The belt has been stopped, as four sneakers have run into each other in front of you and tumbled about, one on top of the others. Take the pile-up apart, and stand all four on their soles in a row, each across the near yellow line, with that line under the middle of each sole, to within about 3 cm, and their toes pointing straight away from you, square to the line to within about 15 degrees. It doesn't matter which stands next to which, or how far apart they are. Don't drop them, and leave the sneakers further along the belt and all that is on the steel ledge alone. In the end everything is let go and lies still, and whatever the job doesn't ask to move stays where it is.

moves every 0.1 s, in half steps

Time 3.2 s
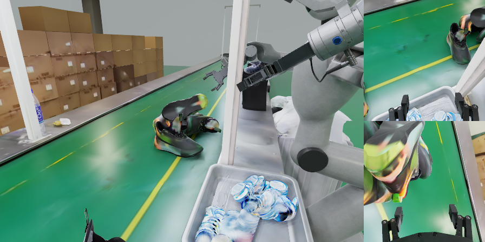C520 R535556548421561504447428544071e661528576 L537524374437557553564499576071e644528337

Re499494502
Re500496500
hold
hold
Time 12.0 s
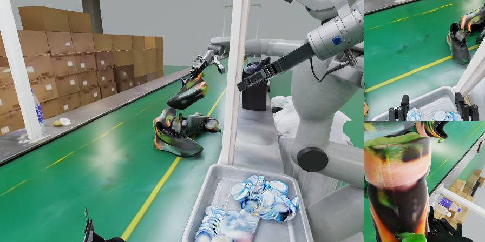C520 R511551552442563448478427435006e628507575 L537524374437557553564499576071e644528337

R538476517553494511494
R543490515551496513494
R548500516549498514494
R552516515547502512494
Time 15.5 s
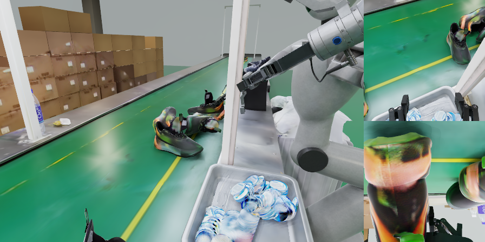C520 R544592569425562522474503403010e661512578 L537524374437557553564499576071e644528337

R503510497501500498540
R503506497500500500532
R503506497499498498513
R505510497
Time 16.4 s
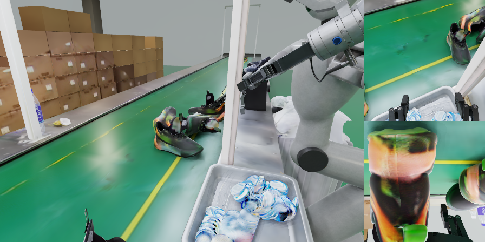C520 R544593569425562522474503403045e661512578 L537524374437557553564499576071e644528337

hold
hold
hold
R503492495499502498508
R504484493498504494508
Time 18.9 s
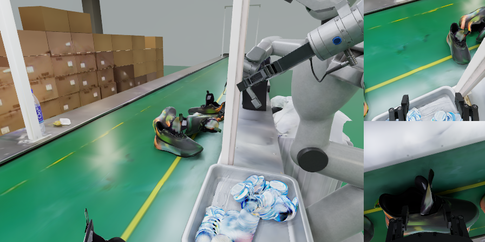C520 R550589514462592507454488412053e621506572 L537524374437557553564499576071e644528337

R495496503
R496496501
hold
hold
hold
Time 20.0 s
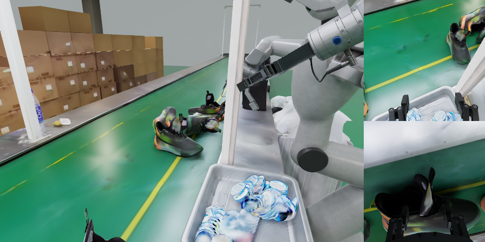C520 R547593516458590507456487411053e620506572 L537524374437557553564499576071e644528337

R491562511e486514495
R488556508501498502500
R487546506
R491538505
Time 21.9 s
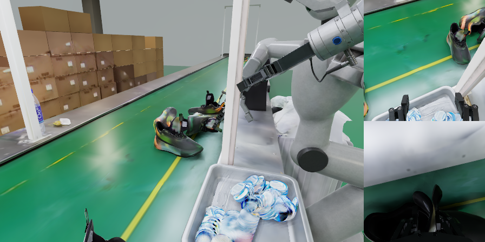C520 R544606517458591507457487411023e615510570 L537524374437557553564499576071e644528337

R503474497500498485490
R500462494500498484490
R494456493499502482490
R488454495499506482490
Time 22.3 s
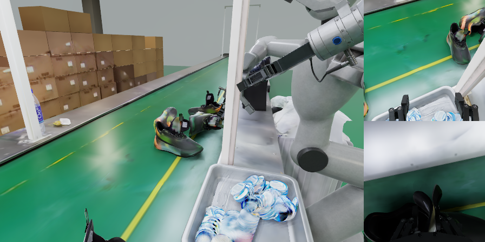C520 R546600516473596507455494411023e613506568 L537524374437557553564499576071e644528337

R484458496495510483490
R486464495494514485490
R485468500492518488490e481464482
R487470499491518488490e483460484
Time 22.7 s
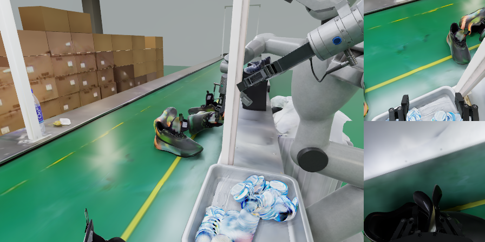C520 R546595515488599503444495417023e610502566 L537524374437557553564499576071e644528337

R483468507491518488490
R485468506489518489490
R483466505485518492490
R484464502483518492490e500470494
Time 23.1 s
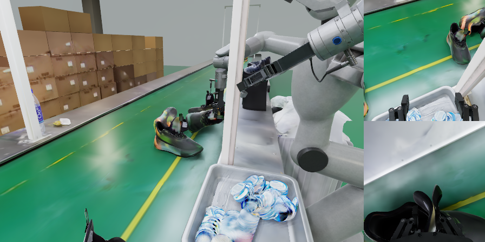C520 R546590515498600493433494426023e609500565 L537524374437557553564499576071e644528337

R485462504483518490490e500464492
R482458509485514492490
R482458509481512493490
R483456505479512493490
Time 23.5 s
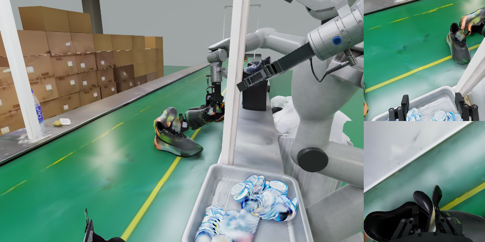C520 R544583516505598480426490434023e609496564 L537524374437557553564499576071e644528337

R483456507479512493490e503474497
R486456504479510493490e502470493
R484456509484508496490
R485460506484506496490
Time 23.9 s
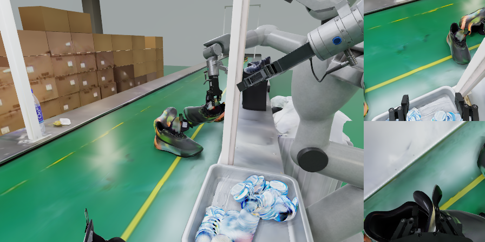C520 R543575517509593466421486441023e610493564 L537524374437557553564499576071e644528337

R488470503487504499490
R490480503492502500490e497472488
R494488500e494472487
R491492505
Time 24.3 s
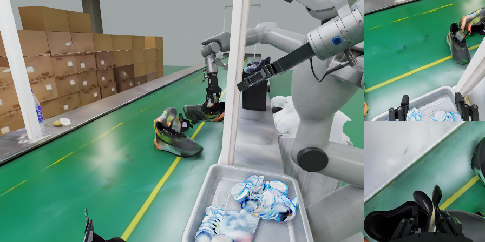C520 R542572517510591461420484443023e610490563 L537524374437557553564499576071e644528337

R494494500
R496494499
R494494500
R494494500
R496494499
R498496499
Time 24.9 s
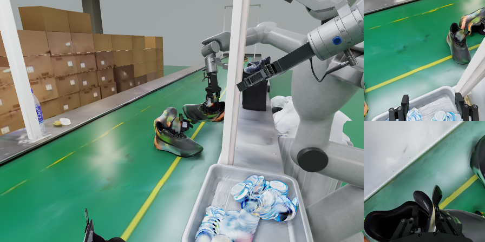C520 R541572517509591461420484443023e610490563 L537524374437557553564499576071e644528337

hold
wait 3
R501498502498502499490
R503498503493506498490
R508494512483514492490
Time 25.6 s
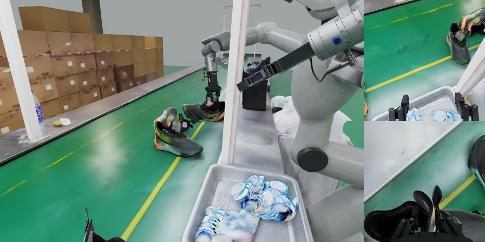C520 R542571517509590457418482445023e611490563 L537524374437557553564499576071e644528337

R512492522476522488490e515502510
R512492536468534488490e533506524
R513490546463544487490
R510494553466554490490
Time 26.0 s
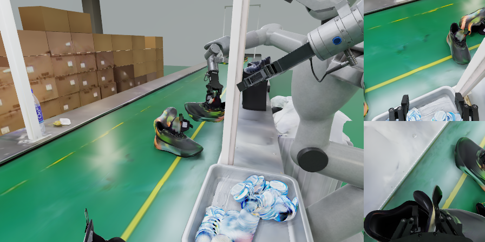C520 R543568523501576435406479473023e618493569 L537524374437557553564499576071e644528337

R508502554471560493490
R500508548480560495490
R494512545487556497490
R485518537491550496490e560530521
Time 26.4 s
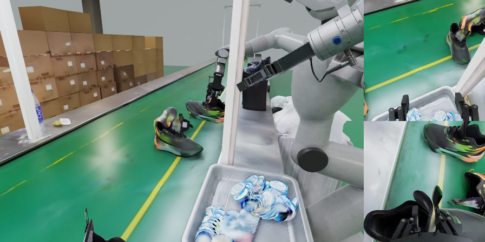C520 R542569532477568431403480512023e633497575 L537524374437557553564499576071e644528337

R480526532492546494490e541532514
R475534523488534495490
R476540519486524493490
R478542516488514495490
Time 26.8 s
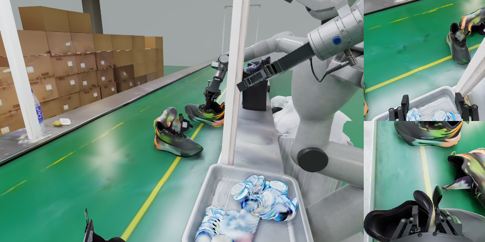C520 R536576538461564434409486540023e636502577 L537524374437557553564499576071e644528337

R482538509491504498490
R489530505
R495522503
R499516502499500496540
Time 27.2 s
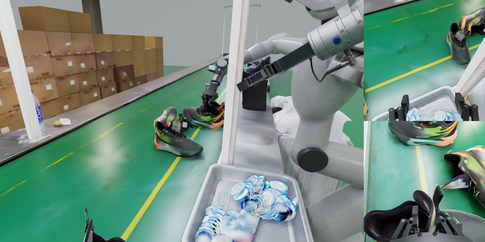C520 R533580540460562432410487541026e632504576 L537524374437557553564499576071e644528337

R503514503499500496540
R507510504499500496535
R506506507499500498515
R501506518
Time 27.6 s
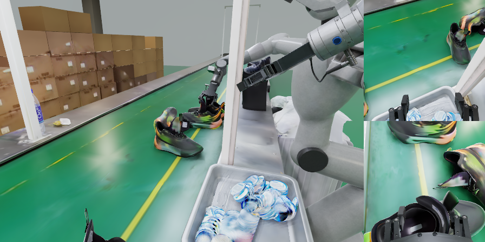C520 R533580541460562432410487541063e630505576 L537524374437557553564499576071e644528337

R500508529
R499508534
R499508534
R500508529e491518498
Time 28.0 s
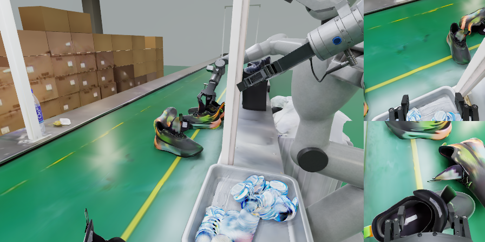C520 R532581548461562432410487541063e629506575 L537524374437557553564499576071e644528337

R500510523e494516500
R501508512
R503506503
R503504497
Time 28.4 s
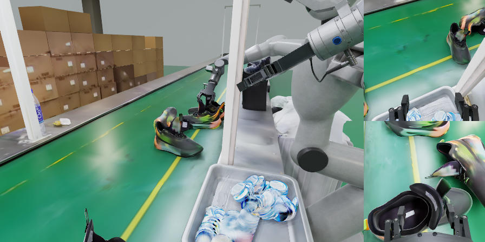C520 R531581550461562432410487541063e628507575 L537524374437557553564499576071e644528337

R504506499
R504504499
R504504499
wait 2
R498492501502502499500
R492482500502504499500
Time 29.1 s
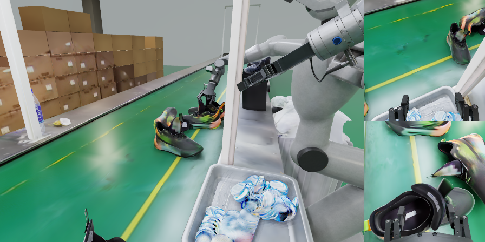C520 R531581549461563433410489542063e629506575 L537524374437557553564499576071e644528337

R477456498508512500500
R465440493513518501500
R455434471516528506500
R451442457521538509500
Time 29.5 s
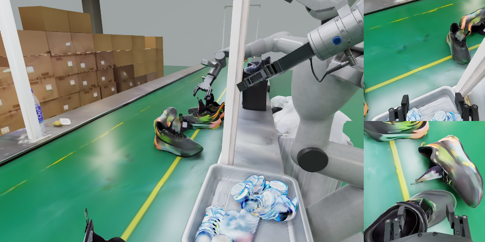C520 R523572547449569448420483557063e633501576 L537524374437557553564499576071e644528337

R463462442519538509500
R470480436516536512500
R481502437509534512500
R488512439508532512500e492522502
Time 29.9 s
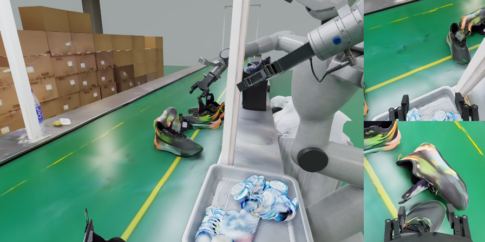C520 R517569536431568473441470575063e635500576 L537524374437557553564499576071e644528337

R494528446505532511491e482530501
R497534443501530510491
R500542448501532510493
R501544450499532511500
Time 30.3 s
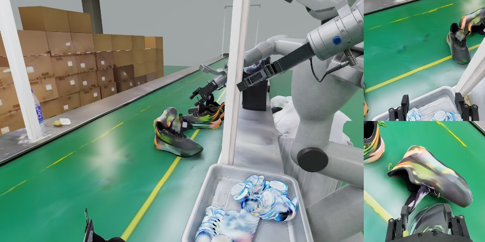C520 R515574528422562492463464586055e630505575 L537524374437557553564499576071e644528337

R504552453497534511500
R506558459495538512500
R511568466491540513500
R514574474489540513500
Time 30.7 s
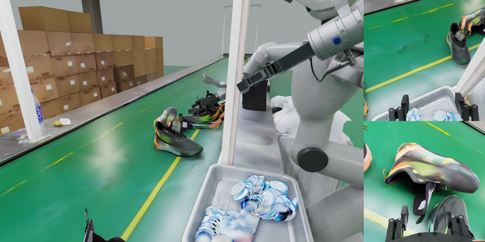C520 R516586521416552516497466594054e616517569 L537524374437557553564499576071e644528337

R516572490490534509500e466584466
R514564498491528506500e482574472
R510542506493520504500
R507526502497510503500
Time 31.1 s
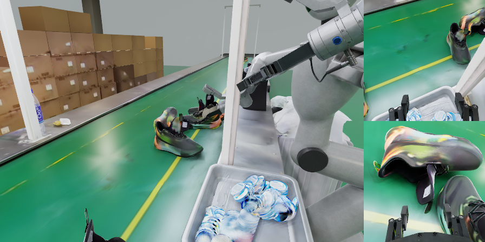C520 R518597521418550528515472595054e611529564 L537524374437557553564499576071e644528337

R502508506499506502500
hold
hold
hold
R488504503498502501500
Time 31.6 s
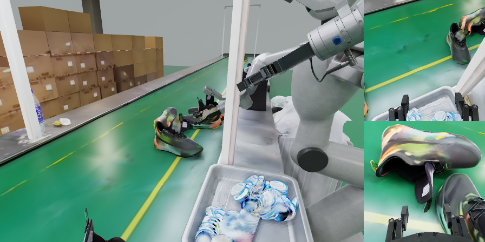C520 R518597522418549529517472594054e611530564 L537524374437557553564499576071e644528337

R481510505494504502500
R471516506482510503500
R464520506472516505500
R459520509476514504500
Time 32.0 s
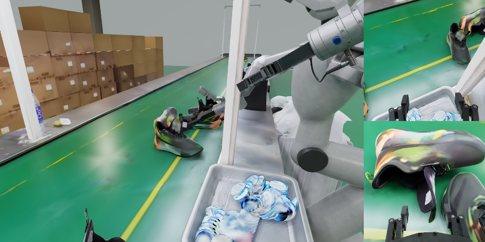C520 R512601523419551529525486596054e610533562 L537524374437557553564499576071e644528337

R459524509482510503500
R464520512490506503500
R470520510
R479514508
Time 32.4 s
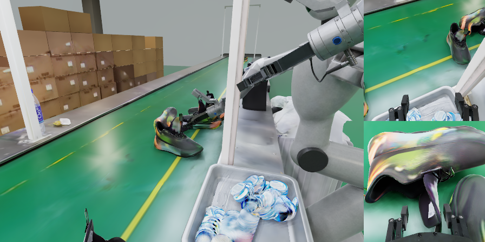C520 R505605525420552529529492595054e608536559 L537524374437557553564499576071e644528337

R486508504
R494504502500498500460
R498502501500498500460
R501500502500500500460
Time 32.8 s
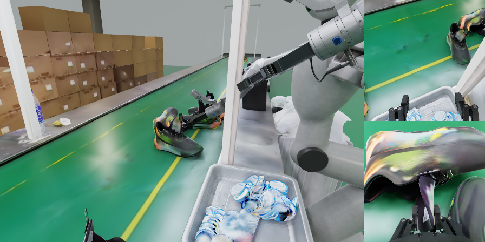C520 R504606525419552528529492596024e607536559 L537524374437557553564499576071e644528337

R500500500500500500476
R500500500500500500482
R500500500500500500483
R500500500500500500483
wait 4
R498494501501498498490
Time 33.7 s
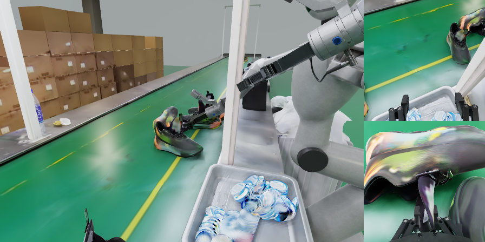C520 R504606525420552528528492596017e607536559 L537524374437557553564499576071e644528337

R496486501503496497490
R489468505502490493490
R484454510504484491490
R481434515507476486490
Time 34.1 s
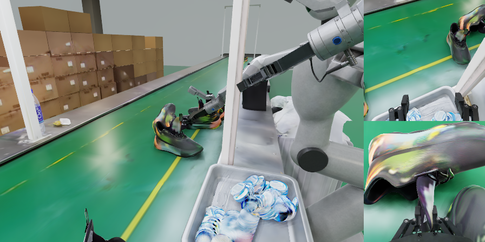C520 R503601526422558522518488598015e609530562 L537524374437557553564499576071e644528337

R482424517505470480490
R486422518504466478490
R491424519506464478490
R498432517507464473490
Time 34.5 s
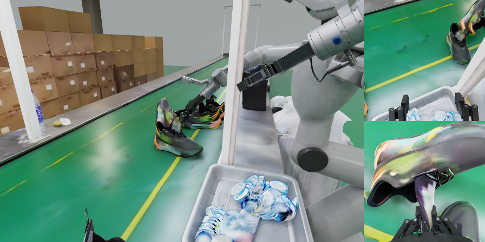C520 R503590527432573503488484598014e611517567 L537524374437557553564499576071e644528337

R501438518509466473490
R504444515509466473490e493452496
R508450512511468472490e482454486
R509458504511470472490
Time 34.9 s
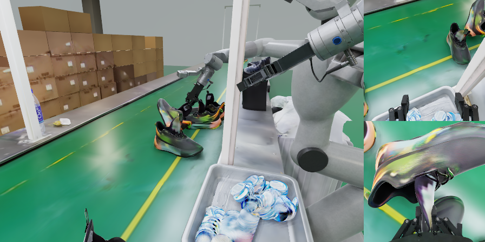C520 R506582529452587494459484590014e609506566 L537524374437557553564499576071e644528337

R511464501514472474490
R514470498514474474490
R517472495515474473490
R521476492519474470490e456422435
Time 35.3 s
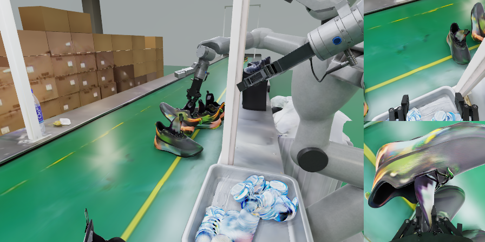C520 R512579528474597494439488578013e602495557 L537524374437557553564499576071e644528337

R522478488521474470490e454424421
R524480487525476470490
R526484483525478468490
R527490476525480468490
